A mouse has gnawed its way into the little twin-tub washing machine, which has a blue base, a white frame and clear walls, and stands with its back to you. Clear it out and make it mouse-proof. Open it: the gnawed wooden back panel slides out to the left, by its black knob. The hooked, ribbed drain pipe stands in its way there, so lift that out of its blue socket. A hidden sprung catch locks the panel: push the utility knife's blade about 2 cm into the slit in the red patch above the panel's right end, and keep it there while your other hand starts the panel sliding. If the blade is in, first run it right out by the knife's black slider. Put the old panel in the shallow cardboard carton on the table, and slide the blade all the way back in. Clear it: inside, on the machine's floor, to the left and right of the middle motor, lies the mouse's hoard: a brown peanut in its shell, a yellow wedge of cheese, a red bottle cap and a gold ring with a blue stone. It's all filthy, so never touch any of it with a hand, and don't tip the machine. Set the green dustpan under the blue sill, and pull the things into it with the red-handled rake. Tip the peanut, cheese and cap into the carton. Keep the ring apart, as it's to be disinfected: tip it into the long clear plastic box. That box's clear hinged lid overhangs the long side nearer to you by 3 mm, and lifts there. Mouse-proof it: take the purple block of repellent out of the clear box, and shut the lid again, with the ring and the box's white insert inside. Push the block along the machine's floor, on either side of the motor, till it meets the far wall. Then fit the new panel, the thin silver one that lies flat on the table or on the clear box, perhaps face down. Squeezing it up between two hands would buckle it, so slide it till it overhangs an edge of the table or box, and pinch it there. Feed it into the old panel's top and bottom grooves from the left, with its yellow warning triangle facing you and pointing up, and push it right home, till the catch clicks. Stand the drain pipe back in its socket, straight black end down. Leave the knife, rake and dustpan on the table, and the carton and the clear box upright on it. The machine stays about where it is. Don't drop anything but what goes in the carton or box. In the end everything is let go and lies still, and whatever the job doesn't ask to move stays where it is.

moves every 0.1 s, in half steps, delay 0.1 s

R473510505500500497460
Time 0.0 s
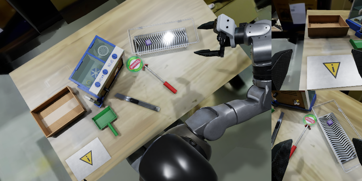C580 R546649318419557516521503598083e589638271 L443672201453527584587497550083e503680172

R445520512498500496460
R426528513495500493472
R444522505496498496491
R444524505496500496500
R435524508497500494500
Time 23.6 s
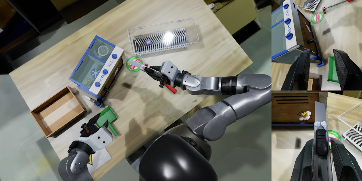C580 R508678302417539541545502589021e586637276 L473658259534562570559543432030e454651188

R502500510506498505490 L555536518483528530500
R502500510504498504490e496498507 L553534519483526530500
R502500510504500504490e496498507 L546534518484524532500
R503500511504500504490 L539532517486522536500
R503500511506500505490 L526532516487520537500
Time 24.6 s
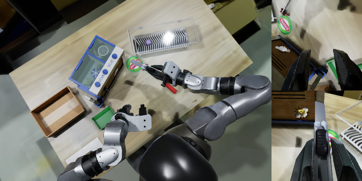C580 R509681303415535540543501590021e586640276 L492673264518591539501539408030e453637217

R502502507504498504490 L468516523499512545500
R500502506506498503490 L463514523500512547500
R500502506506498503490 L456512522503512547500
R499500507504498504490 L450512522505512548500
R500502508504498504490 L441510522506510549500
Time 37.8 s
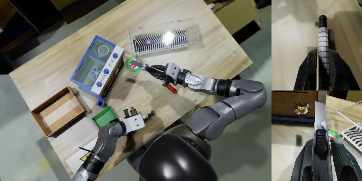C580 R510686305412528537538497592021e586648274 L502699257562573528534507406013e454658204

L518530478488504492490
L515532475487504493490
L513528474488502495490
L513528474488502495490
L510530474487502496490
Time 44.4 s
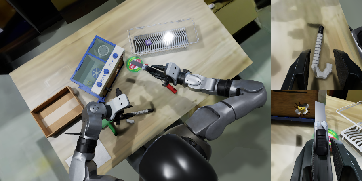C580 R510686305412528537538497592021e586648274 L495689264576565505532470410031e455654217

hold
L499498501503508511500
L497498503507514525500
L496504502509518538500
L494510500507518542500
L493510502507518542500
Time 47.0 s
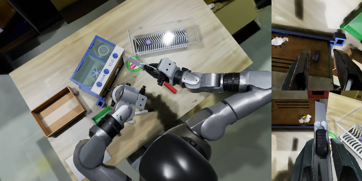C580 R506672302421546542546499589021e584630277 L478680279472595516464505407031e467623235

R503498503 L475488515502510515500
R504502504 L476490514502508513500
R504502504 L478490512503506511500
R504502504 L478490512503506511500
R504502504 L481490512503506511500e510486501
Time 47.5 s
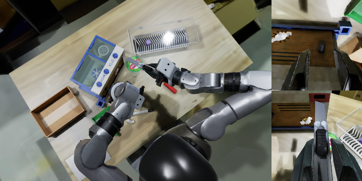C580 R506671302422546542547499588021e584630277 L476678281466592519455502411031e468621235

R504502504 L478490512503504511500e510484501
R504502504 L482494508502500507500
R504502504 L486500503
R504502504 L489500503
R503502503 L490498505
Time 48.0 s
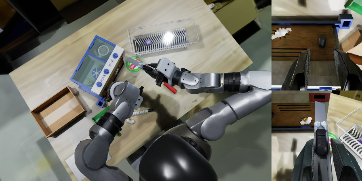C580 R506671302422546542547499588021e584630277 L474677282463591521452500413031e470619235

L490498505
L490498505
L487498505
L487498505
L487498505
L487498505
L489498503
L492498503
L494498503
L494498503
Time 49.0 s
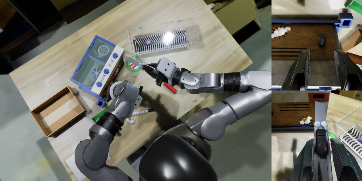C580 R506671302422547543548499588021e584630277 L474677282462590521452500412031e470619235

L494498503
L496498502
L496498502
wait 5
R497500503 L496502502
R493500505 L496506502
R489498506 L497510503
R487498505497500500490 L496512502
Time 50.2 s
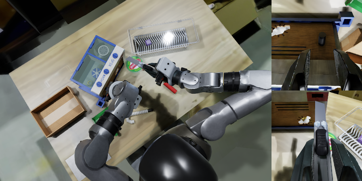C580 R506671302423547543548498588021e584630278 L473677283462590521453500412031e470619235

R487498505 L496512502
R489496506 L496512502
R486494506 L497512503
R485494508 L497514503
R485492508 L496514502
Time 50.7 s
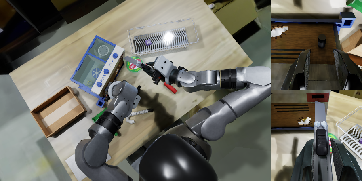C580 R504672303423548542548499588021e581629281 L472680283462590521453500412031e469621235

R488496508500500500490 L497512500
R489496506 L497512500
R486494506 L497512503
R485492508 L497514503
R485492508 L499512501
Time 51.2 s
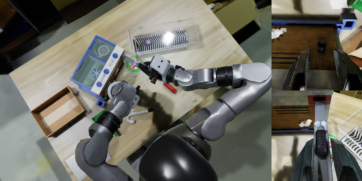C580 R502672304424550542548500588021e579628283 L471682284462590521453501412031e469622236

R485492508 L497512500
R485490508 L497512500
R485490508501500501490 L499514501
R485490508 L499514501497502500500
R483490509 L497512503
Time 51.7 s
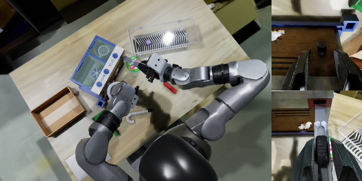C580 R499672305424550542548499588021e576627285 L471684284462590521453500412031e469623236

R483492509 L496512502
R482490508 L497512500
R486488506 L500510500
R490490505 L500506500
R493490505 L503504500
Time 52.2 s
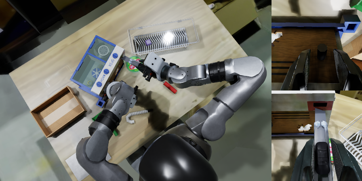C580 R497672306425551542548499588021e574627287 L470686284462590520453500412031e469625237

R493490505
R494490503
R494490503 L501504499
R494490503
R494490503
R494490503
R494490503
R494490503
R494490503
R494490503
R494490503
R496492502
R496492502
R496492502
R496492502
R496492502
R496492502
R496492502
R496492502
R496494502
R496494502
R496494502
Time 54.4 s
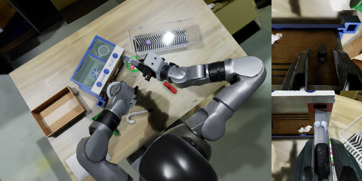C580 R497672306424550542548499588021e573627287 L470686284462590520452499412031e469625237

R497494503
R497494503 L500500500500500500495
R496496502 L500500500500500500495
R499496501 L500500500500500500494
R499496501 L500500500500500500494
L500500500500500500494
L500500500500500500494
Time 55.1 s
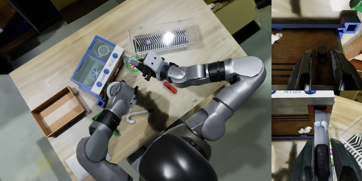C580 R497671306424550542548499588021e573626287 L470686284462590520452499412022e469625237

L500500500500500500494
L500500500500500500494
L500500500500500500494
L500500500500500500495
L500500500500500500495
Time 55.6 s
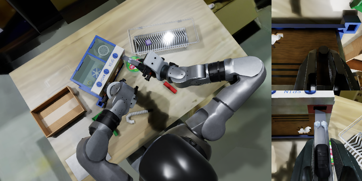C580 R497671306424549542548499588021e573626287 L470686284462590520452500412013e469625237

L500500500500500500495
L500500500500500500495
L500500500500498500507
L498500496
L495500493
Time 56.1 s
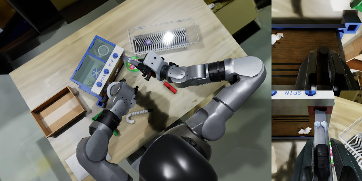C580 R497671306424549542548499588021e573626287 L470686284462590520452500412012e469625237

L494500489
L492500488
L492500485
L500500500500500500500
L500500500
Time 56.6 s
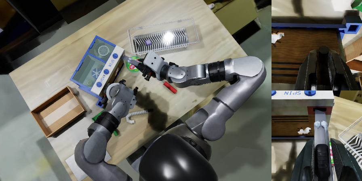C580 R497671306424549542548499588021e573626287 L470686284463590523452503413012e468625236

hold
hold
hold
R496500502 L501500501497500500490
R494500503 L502500504
